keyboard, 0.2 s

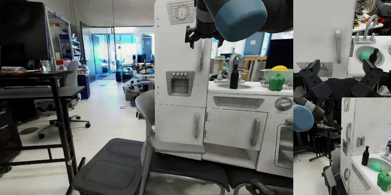R 227 -53 579, 29 50 82, 94 -1 -33, 85. Camera 133, -1 25 97, 100 2 0

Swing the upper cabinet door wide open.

> f6 w10 x40
